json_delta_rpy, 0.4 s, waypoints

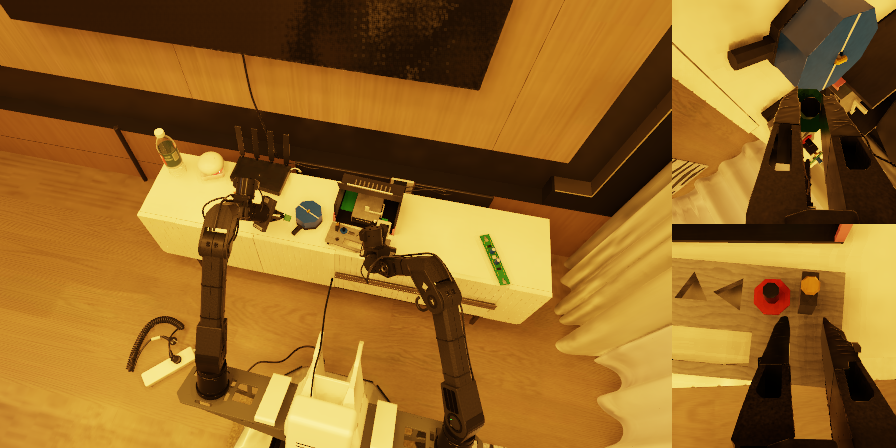R 467 -40 68, 70 -2 -71, -3 -100 0, 15. L 482 299 95, 48 -47 -74, 77 -18 61, 9. Camera -202 -51 1320, 49 12 -86, 24 -97 1

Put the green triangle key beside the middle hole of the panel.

{"right": {"position": {"x": 2.0, "y": -21.7, "z": 54.7}, "rotation": {"roll": 3.3, "pitch": -4.5, "yaw": 11.8}}, "left": {"position": {"x": 1.9, "y": -35.9, "z": 6.2}, "rotation": {"roll": 6.3, "pitch": -6.8, "yaw": -10.8}, "grip": 0.00}}
